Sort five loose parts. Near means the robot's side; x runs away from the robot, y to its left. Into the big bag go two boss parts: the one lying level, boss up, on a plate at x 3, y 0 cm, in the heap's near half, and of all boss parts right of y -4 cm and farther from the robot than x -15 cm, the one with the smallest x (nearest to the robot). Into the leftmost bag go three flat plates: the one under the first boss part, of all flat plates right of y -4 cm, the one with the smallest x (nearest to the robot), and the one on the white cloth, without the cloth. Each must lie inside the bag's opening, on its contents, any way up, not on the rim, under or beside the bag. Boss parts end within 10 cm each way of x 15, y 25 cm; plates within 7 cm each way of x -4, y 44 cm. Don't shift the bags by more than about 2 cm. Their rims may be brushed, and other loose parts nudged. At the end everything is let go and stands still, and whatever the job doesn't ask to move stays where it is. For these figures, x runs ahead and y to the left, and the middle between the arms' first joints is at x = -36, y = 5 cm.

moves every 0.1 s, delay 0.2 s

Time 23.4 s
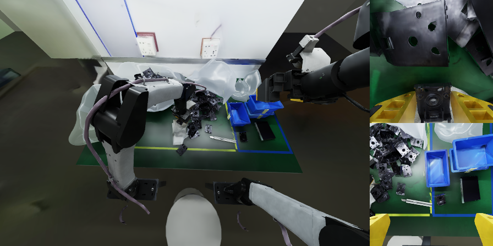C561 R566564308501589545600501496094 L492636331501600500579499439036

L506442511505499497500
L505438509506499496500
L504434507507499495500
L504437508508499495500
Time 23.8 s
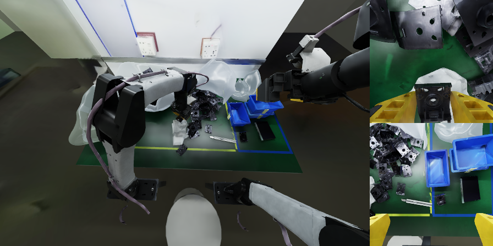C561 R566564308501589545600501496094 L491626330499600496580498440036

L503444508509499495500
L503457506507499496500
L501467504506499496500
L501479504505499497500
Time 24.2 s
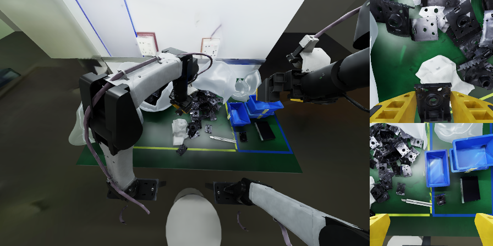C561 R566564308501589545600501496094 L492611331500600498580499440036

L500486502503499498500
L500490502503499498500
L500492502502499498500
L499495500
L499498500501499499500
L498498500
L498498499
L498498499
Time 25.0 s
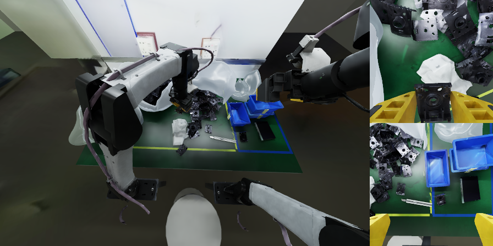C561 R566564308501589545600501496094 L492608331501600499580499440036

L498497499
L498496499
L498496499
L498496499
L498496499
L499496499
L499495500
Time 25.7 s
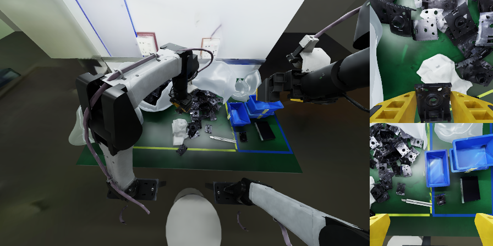C561 R566564308501589545600501496094 L492609331501600499580499440036

L499495501
L499495501
L499494500
L492478500503498499500
L486462499505496498500
L474446497509494495500
L467435499515492493500
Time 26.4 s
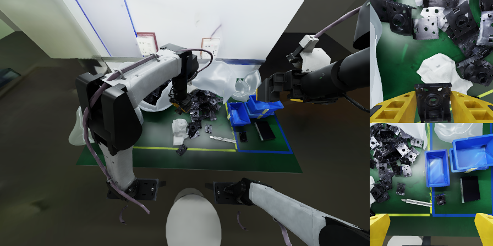C561 R566564308501589545600501496094 L491608330500600498581499441036

L457437496516491494500
L450449490512491496500
L450471490506492499500
L453485492503494501500
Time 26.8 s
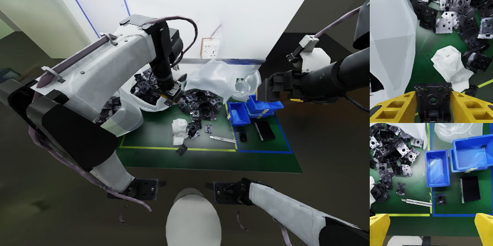C561 R566564308501589545600501496094 L479589330507599513586500449036

L458491492501496502500
L458495493501497503500
L457495493501497503500
L457497494501497503500
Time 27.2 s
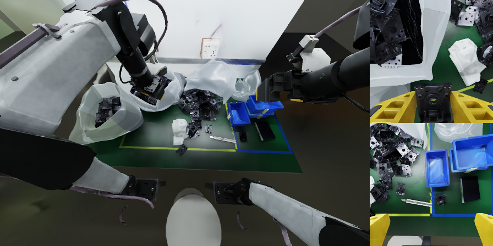C561 R566564308501589545600501496094 L463583328506598517591502459036

L457498495500498503500
L457500495499498503500
L457501494498498503500
L458501493498498503500
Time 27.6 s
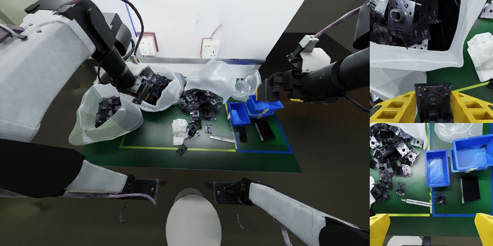C561 R566564308501589545600501496094 L448583327502598518594504466036

L458501493499499502500
L458500493499499502500
L458500494499499502500
L459500495499499502500
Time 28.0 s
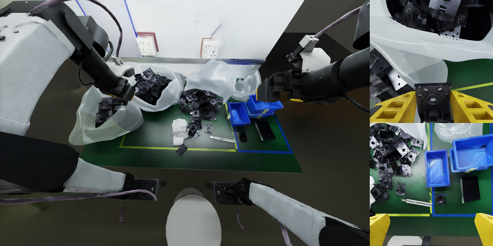C561 R566564308501589545600501496094 L433584327499599516596505473036

L459501495499499502500
L464508497497499501500
L470514500495500500500
L477518502494500499500
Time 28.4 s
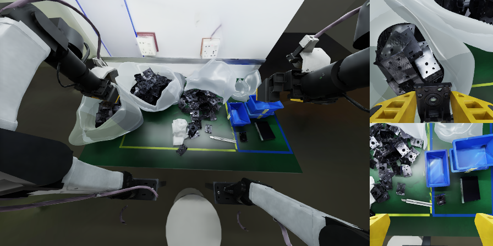C561 R566564308501589545600501496094 L418584324496599515598507479036

L484515504495501499500
L490514504496502499500
L494514504496502498500
L496516504495502498500
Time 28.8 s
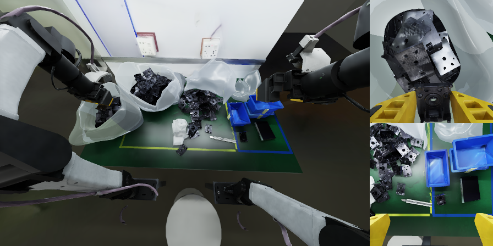C561 R566564308501589545600501496094 L411588323496599510598505482036

L497517503495502498500
L498516503495502498500
L498514502496502498500
L498515501496502498500
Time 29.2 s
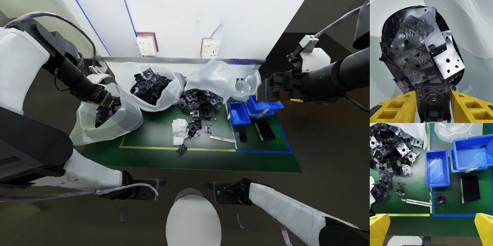C561 R566564308501589545600501496094 L410591324497600507598504481036

L498516501497501499500
L499514501497501499500
L500512501497501499500
L500510501
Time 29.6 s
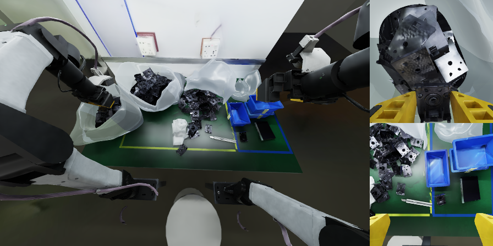C561 R566564308501589545600501496094 L409593324497600506598504481036

L500510501498501499517
L500509501498501499517
L500508501498501499509
L500507501498501499500
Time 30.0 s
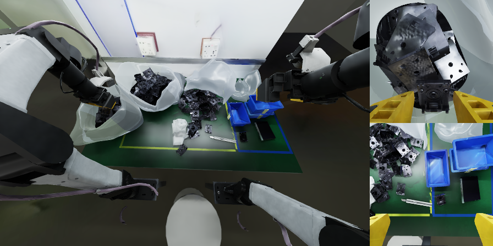C561 R566564308501589545600501496094 L409594324498600506598503481047

L500507501
L500506500
L500506501
L500506501
L500506501
L500506501
L500506501
L500506501
L500506501
L500505500
L500503500
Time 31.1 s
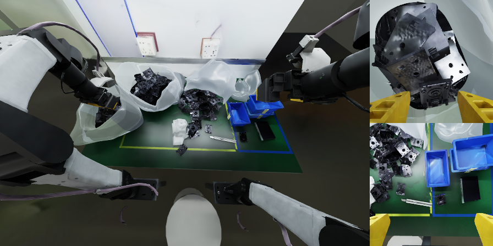C561 R566564308501589545600501496094 L409595324498600505598503480052

hold
hold
hold
L501478501506500502500
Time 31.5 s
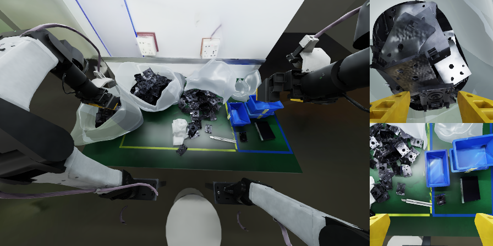C561 R566564308501589545600501496094 L409596324498600504598503480052

L501455501512499504500
L514448503515499504500
L527446505518498504500
L537452504516497502500
L543466505512496500500
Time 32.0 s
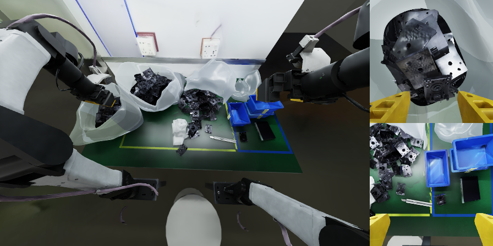C561 R566564308501589545600501496094 L410590325496599510598506480052

L544476506508495498500
L545482506506494497500
L532483503506494498500
L532484503505494498495
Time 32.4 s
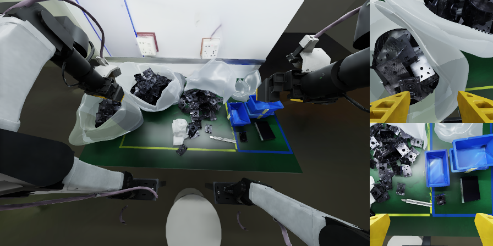C561 R566564308501589545600501496094 L425584326497599517598506480052

L535486504504494498495
L543487505503495497500
L532488505503495497500
L532492507503494497500
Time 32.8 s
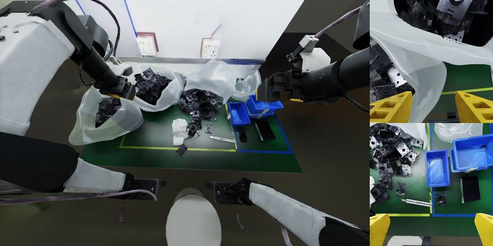C561 R566564308501589545600501496094 L437584327499599517598504482047

L535495508502494497500
L543495509503495497500
L533493508503495497500
L533494509503494497495
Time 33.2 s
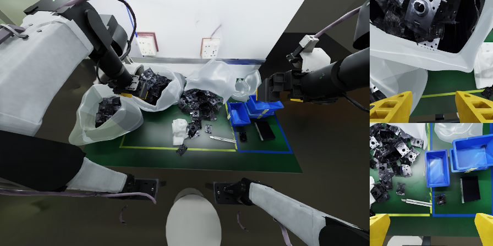C561 R566564308501589545600501496094 L448584328502599516599501483047

L536496511503494497495
L543499511502495497500
L533497509502495497500
L532498509501495497495
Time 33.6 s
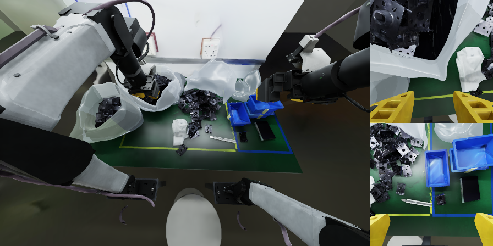C561 R566564308501589545600501496094 L460586330504599515599498485043

L536499510501495497495
L543503510500495498500
L535502507500496498500
L533504506500495498500
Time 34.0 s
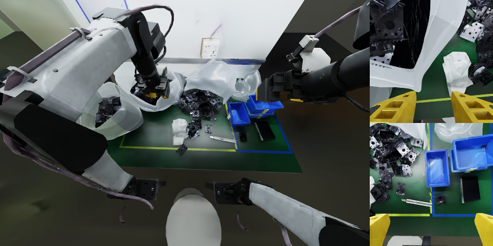C561 R566564308501589545600501496094 L471589332505599513599497487038

L535504507500495498500
L541508508500495498500
L534506506500496498500
L533506506500496498495
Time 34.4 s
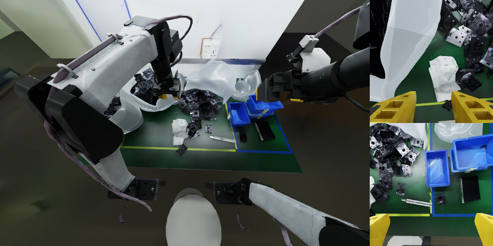C561 R566564308501589545600501496094 L482594334505599510599496489038

L536505508501496497495
L542508508501496497500
L534506505501496498500
L533508505501496498495
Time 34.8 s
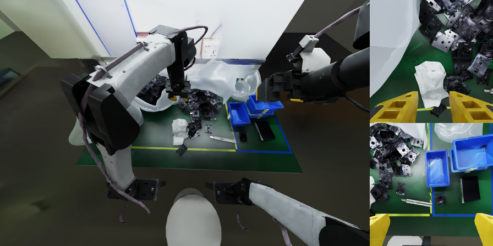C561 R566564308501589545600501496094 L492599336505600508600496491033

L535509507501496497495
L540514507501496497500
L532510504501497497500
L525512503500497498500
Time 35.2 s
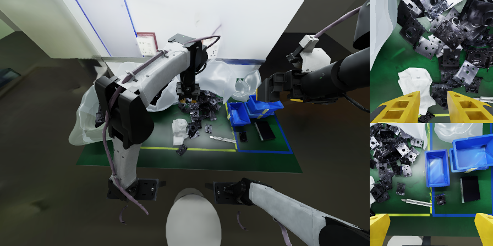C561 R566564308501589545600501496094 L502605338505600507600495494029

L520511504500497498500
L518513504500497499500
L517513502499498499500
L515510501500499499500
